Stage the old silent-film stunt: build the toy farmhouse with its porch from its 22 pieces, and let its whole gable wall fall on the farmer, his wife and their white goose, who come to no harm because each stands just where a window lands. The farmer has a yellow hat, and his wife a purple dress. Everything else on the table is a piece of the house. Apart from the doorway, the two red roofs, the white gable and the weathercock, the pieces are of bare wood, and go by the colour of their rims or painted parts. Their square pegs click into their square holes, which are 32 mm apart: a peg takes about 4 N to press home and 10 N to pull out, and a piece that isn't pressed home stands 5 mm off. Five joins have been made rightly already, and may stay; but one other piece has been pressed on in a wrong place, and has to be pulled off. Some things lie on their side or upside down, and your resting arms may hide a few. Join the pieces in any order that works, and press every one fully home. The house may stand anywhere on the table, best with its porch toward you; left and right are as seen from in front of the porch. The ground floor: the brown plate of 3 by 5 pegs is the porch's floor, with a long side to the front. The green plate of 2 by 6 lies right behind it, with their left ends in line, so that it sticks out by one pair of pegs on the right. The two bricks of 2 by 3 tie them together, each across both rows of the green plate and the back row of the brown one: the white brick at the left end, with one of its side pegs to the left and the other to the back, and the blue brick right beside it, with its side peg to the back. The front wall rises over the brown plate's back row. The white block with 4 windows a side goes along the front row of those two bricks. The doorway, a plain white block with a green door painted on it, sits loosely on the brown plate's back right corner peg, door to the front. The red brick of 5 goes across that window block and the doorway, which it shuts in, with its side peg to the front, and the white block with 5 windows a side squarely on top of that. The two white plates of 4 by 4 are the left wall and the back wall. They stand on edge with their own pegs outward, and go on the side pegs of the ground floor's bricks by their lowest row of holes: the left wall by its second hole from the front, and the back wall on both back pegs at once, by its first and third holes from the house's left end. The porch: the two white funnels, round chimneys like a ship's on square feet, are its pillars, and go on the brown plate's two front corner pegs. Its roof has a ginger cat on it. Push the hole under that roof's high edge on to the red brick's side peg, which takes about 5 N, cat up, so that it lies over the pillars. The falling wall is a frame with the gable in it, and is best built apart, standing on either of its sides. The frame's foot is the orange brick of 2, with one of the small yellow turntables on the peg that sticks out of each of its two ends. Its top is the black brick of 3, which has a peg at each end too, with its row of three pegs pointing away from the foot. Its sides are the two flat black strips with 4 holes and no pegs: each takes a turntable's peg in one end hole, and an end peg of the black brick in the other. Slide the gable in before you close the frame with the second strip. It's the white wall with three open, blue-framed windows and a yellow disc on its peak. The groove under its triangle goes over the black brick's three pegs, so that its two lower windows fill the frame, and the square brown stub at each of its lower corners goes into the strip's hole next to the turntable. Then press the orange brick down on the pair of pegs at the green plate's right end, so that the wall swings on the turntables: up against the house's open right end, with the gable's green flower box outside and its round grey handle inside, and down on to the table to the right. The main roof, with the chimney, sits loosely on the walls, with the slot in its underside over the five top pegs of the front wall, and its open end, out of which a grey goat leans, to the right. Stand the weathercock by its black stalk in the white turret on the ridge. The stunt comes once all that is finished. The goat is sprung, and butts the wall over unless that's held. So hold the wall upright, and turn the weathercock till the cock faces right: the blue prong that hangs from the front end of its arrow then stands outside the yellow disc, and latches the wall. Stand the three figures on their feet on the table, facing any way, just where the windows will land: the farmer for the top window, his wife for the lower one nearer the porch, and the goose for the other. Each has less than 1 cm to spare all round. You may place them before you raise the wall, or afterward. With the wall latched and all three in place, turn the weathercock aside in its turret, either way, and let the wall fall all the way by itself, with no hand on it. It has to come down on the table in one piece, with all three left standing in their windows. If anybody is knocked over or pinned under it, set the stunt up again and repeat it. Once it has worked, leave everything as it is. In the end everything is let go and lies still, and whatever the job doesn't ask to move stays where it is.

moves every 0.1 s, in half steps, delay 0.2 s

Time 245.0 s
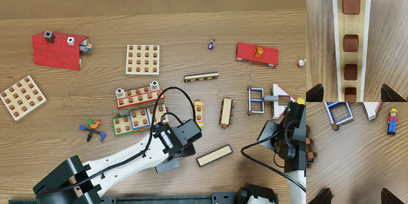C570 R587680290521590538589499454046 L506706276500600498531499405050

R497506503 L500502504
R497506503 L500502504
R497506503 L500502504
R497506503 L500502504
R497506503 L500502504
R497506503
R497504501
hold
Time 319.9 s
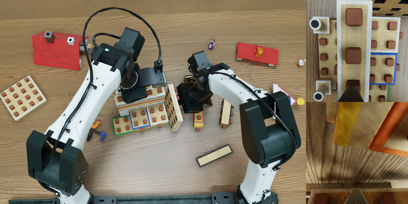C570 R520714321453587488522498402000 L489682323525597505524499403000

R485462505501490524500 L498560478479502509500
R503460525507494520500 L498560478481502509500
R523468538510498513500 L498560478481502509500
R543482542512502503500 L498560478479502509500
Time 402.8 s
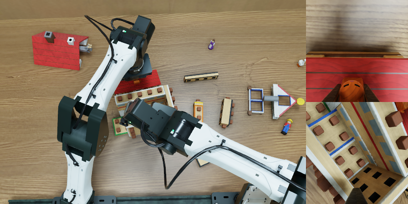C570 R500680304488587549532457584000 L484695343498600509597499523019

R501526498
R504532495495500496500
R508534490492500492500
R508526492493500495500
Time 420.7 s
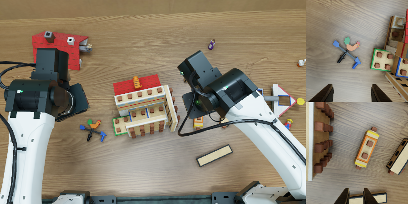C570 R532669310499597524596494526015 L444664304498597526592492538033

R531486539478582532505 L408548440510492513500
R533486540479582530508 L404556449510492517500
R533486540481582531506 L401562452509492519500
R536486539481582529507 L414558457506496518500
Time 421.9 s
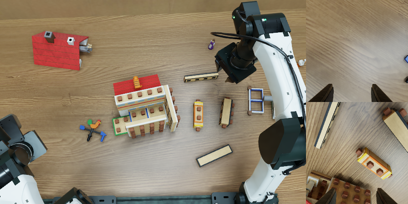C570 R553676336485599501554510417037 L411678282476589538583499555033

R536576585490550520500 L494518500
R533572572490544518500 L494518500
R530570563493540517500 L496518500
R521554548496532514500 L496518500
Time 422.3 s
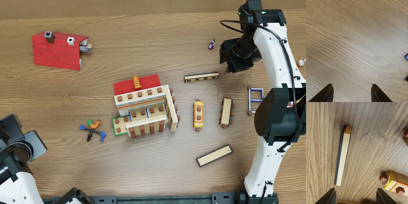C570 R560692350479598499530506405037 L411679282477590537584499555033

R515540537499524513500 L494518500
R507530514495516511500 L494518500
R502526496494510510500 L494518498
R499518493494504504500 L496518500
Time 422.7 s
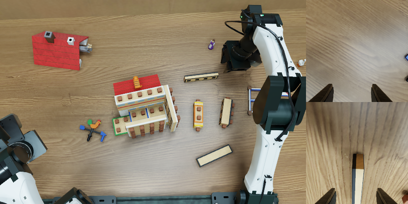C570 R563704356475597498515502401037 L411679282477590537584499555033

R497514492496500500500 L496518500
R498508495 L494518498
R500506496 L494518498
R500506496 L496518500
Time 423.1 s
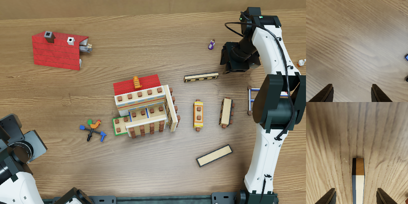C570 R563706356474597498513501401037 L411679282477590537584499555033

R499504497 L496518500
R499504497 L494518498
R501504498 L494518498
R501504498 L494518500
R499504497 L496518500
R501504498 L496518498
R501504498 L494518498
R499504497 L494518498
R501504498 L496518500
R499504497 L494518500
R499504497 L494518498
R499504497 L494518498
R499504497 L496518500
R499504497 L496518500
R501504498 L494518498
R501504498 L494518498
R499504497 L496518500
R499504497 L496518500
R499504497 L494518498
L494518498
L496518500
L496518500
R499508497 L494518498
R496514498 L494518498
R492528499 L494518498
R490534498 L494518500
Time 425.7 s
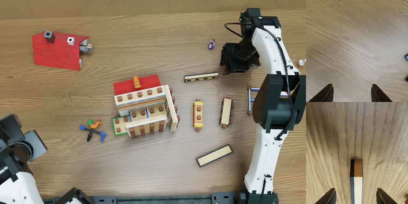C570 R563707356474597497513500401038 L411679282477590537584499555033

R489532495 L496518500
R488526497 L496518500
R489522500 L494518498
R489520500 L494518498
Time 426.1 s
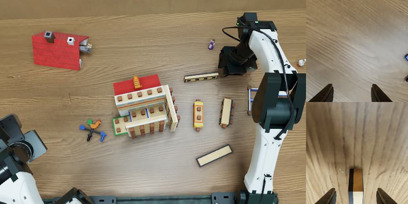C570 R562712355474597497513500401038 L411679282477590537584499555033

R490520498 L496518500
R490518498 L496518498
R490516498 L494518498
R490516498 L494518498
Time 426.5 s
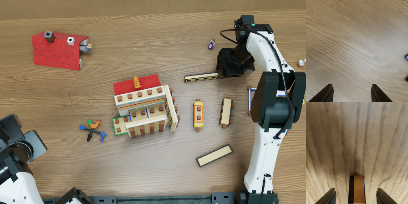C570 R561715355474597497513500401038 L411679282477590537584499555033

R492512499 L496518500
R494508498 L494518500
R494504498 L494518498
R496502500 L496518498
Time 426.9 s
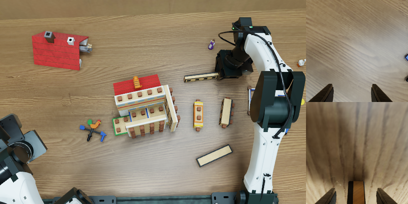C570 R560717355474597497513500401038 L411679282477590537584499555033

R496500500 L496518500
R496500500 L496518500
R496500500 L494518498
R496500500 L494518498
R496498500 L494518498
R495498502 L496518500
R495498502 L496518500
R496498500 L494518498
R497498501 L494518498
L496518500
L494518500
L494518498
L496518498
L496518498
L494518500
L494518498
L496518498
L494518500
L494518500
L496518500
L496518498
L494518498
R499500502500500500463 L494518498
R499500502500500500463 L496518500
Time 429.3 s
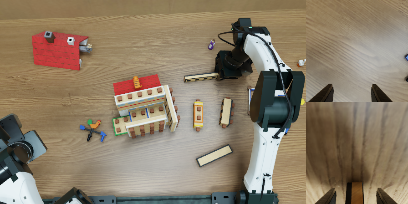C570 R560718355474597496513500401038 L411679282477590537584499555033

R499500502500500500487 L494518500
R499500502500500500486 L494518498
R499500502500500500486 L494518498
L496518498
L494518500
L496518498
L496518498
L494518500
L494518498
L496518498
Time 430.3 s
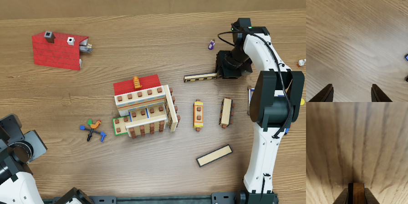C570 R560718355474597496513500401015 L411679282477590537584499555033

L496518500
L494518500
L494518498
L494518498
L496518500
L496518498
L494518498
L494518498
L496518498
L496518500
L496518500
L494518498
L494518498
L494518498
L496518498
L496518498
L494518498
L494518498
R504460512507502503490 L501502513499502497500
R506422522514504508490 L506486526503504497500
R502424496505508513490 L516476546505504493500
R495434465495510517490 L524468562508506490500
R489426437485518526490 L541468578507506483500
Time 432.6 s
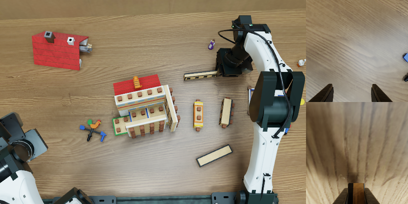C570 R560716356474596497513500401016 L412679283478590537584499554033

R485416422480524533490 L554468588507506479500
R475408409475532544490 L568468596507506477506
R467406402472538551490 L575470594506504474506
R460410399468544556490 L585474588504504474505
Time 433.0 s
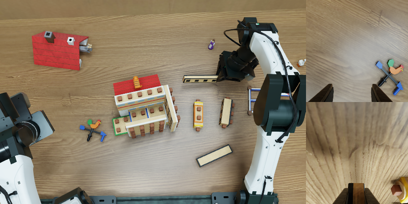C570 R558709347464593488507490401016 L418673295486590542588492547033

R457416402465548559490 L591476584503504473500
R454426409462550560490 L598480576500504474500
R454432413462552560490 L603482571497502475500
R457442426464554561490 L608486563495502476500
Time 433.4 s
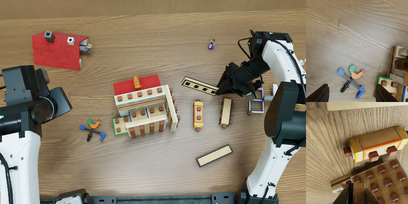C570 R552697328438575479491466406016 L435667312501589546590479539041

R461446434465556559490 L611488557495502476500
R466450447469552552490 L614492548492502477505
R472452458474548546490 L617494542492504477505
R480456476483538536490 L620498535490504478500
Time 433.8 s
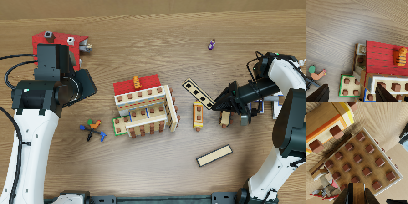C570 R547693315418554481482444419016 L452664321512588545589470534041

R488462486490530528490 L623500528489504480500
R491484490491518516490 L624504519488504482500
R492502488490508509490 L625506511487502484500
R495502491494504504490 L624508504485502483505
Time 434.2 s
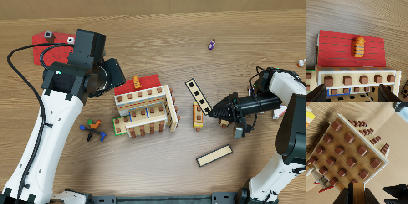C570 R543689309407536490479429433016 L473662326524588541588462529045

R497500492496504505490 L624510498485502485505
R499500493496504505490 L623512491484502487500
R499502493496504505490 L624514484484504487500
R499502493496504505490 L623516480484504487500
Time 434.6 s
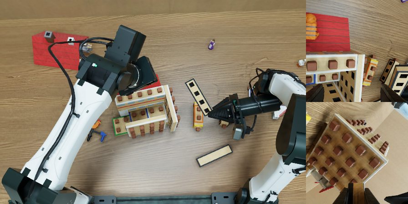C570 R542689308407535491479427435016 L497661325535587534586456526049

R499500493496504505490 L624516478486504488500
R499500493498504506490 L613522478488502488500
R499500493498504506490 L602526480487500490500
R499500493498504506490 L576530490488498493500
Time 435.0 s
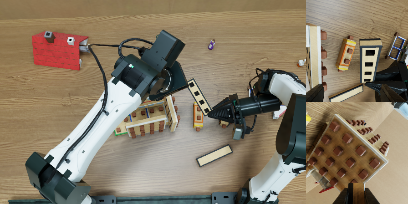C570 R542689308407535491479427435016 L515661321541587527584452525049

R499500493498504506490 L559530499492498494500
R499500493498504504490 L532542501491498501500
R498498495 L515552500489498506500
L503548508492500508500
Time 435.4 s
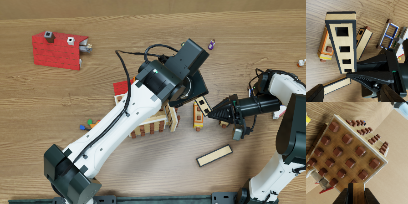C570 R542690308407534491479426435016 L529664316545586522582450526049

L494544515495500507500
L494538515498500506500
L495536511498502506500
L498532510498502506500
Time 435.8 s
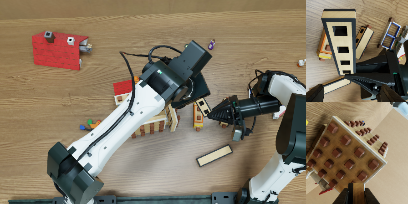C570 R542690307406534491480426436016 L530666316545587521583451528049

L498532510498502506500
L498532510498502506500
L498532510498502506500
L498532510498502506500
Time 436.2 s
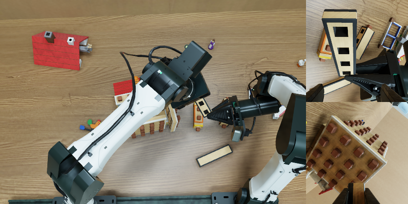C570 R542690307406533491480425437016 L530667316545587521583451528049

L498532510498502506500
L497530507498502506500
L495522507
L495510507
L497502507
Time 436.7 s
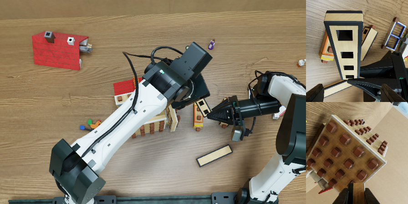C570 R542690307406533492480426436016 L530670316543588519584453527049

L498502506
L498502506
L498502506
L498502506
L498502506
L498502506
L498502504
hold
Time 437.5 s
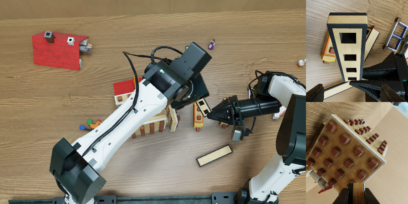C570 R542689307406533492480426436016 L530670317543588519584453527049

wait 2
L501506503498498499500
L503512503496494498500
L506526507496494498500
L508536508494494498500
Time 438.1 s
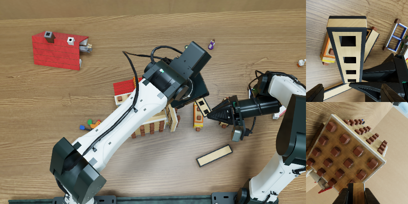C570 R542689307406533492480426436016 L530671317543588520584453527049

L506532502494494500500
L507530499496496500500
L512522498
L512522496499496502500
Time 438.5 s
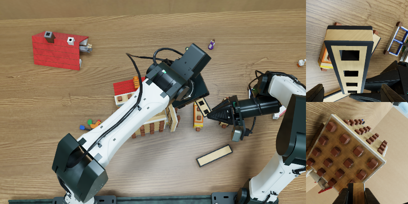C570 R542689307406533492480426436016 L531675319544588520583452528049

L511522494
L509518495
L509518495
L510518496
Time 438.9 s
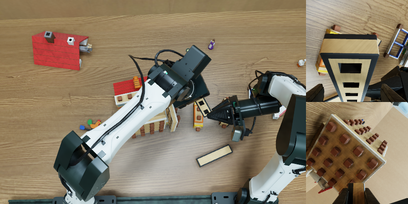C570 R542689307406533492480426436016 L532678320544587520583452529049

L509516493
L504510495498500504500
L500506496497502501500
L502502496
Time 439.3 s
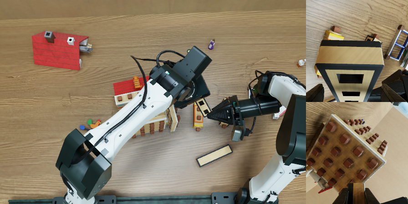C570 R542689307406533492480426436016 L533680321544587520583452529049

L502500494
L503500493
L503500493
L503500493
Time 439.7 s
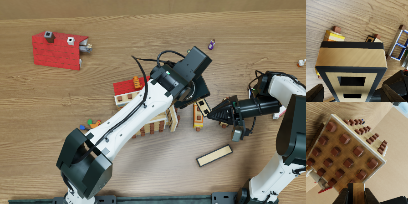C570 R542689307406533492480426436016 L533680321544588520583452529049

L503500493
L503500493
L503500493
L502500494
L502500496
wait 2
L501500498500500500460
L501498498500500500460
L501500498500500500470
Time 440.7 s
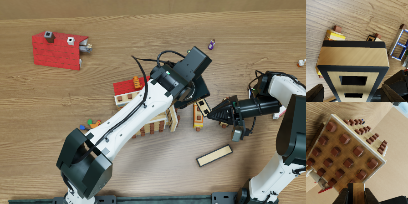C570 R542689307406533492480426436016 L533680320544588520583452529040

L500500500500500500470
L501500498500500500470
hold
hold
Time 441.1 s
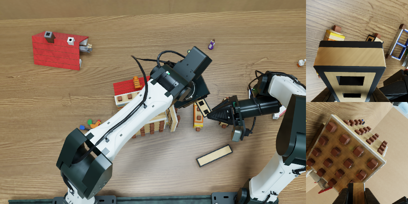C570 R542689307406533492480426436016 L533680320544588520583452529031

hold
hold
R500500500499500502524
R500500500499500502524
R500500500500500500517
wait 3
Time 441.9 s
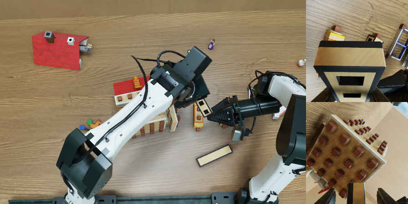C570 R542689307406533492480426436038 L533680320544588520583452529031

R512492512504502500500 L502500496501500503490
R524484521509502499500 L505502493505500504490
R539480521509500499500 L504502495505500504490
R548482516510498498500
R555492503514492493500 L494496508502496501490
R558498496517484490500 L490496513499496497490
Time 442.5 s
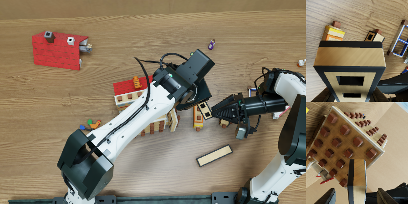C570 R545686309406532495478426436038 L534681319543588519584453527031

R551496482532474481500 L491496511
R543492475546466474500 L494496508
R524502454553456468500 L489478515501496498490
R511508442559448464500 L484460524502494496490
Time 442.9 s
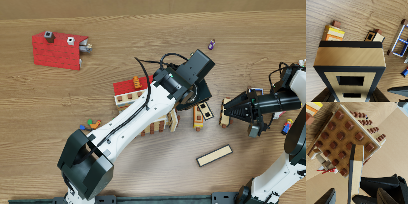C570 R554682309407537495477434428038 L534681318543588519584453527030

R512518440559444462500 L464442535500488496490
R516524442556442460500 L450430546498484495490
R521524450556440459500 L424424546493478497490
R526522454555440458500 L411418547491476496490
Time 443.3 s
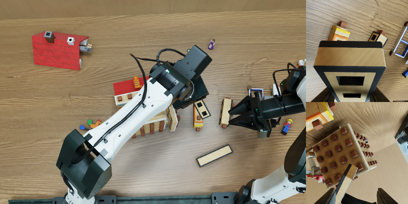C570 R557682302417555492485464408038 L530678319541590517584456532031

R530522459553440455500 L401416541491474496490
R535522463552438453500 L398416536491474496490
R532520470541446459500 L414424525496478494490
R529518477531454463500 L431430519502482490490
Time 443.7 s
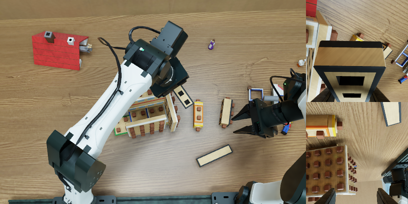C570 R560683296433574494505496400038 L513668324535593513580463548031

R527518481524460469500 L440436508502486490490
R527516483521462470500 L439426501506486490490
R535512484530456460500 L416438499502478490490
R541510485537450453500 L389456495495472491490
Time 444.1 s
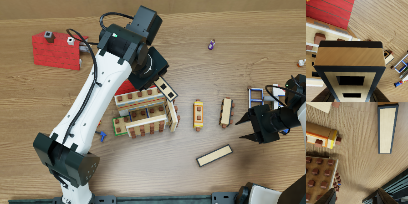C570 R564684293448585498525513404038 L501662326534593511574467559031

R550506484538446445500 L373464492494464489490
R556504486538444440500 L370474489494462489490
R559500488534444434500 L376476481495462487490
R563496489531446431500 L377476472495462485490
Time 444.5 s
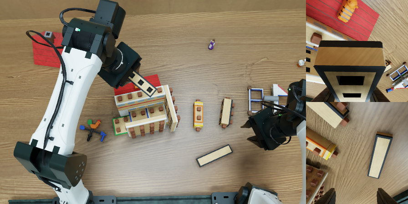C570 R569684292467594511548527416038 L482659326534593511561469573031

R565490490528450427500 L381476463496460483490
R568488492525452426500 L384476456499458482490
R562486491518460432500 L395484456499458482490
R558486492514466436500 L405492458498460484490
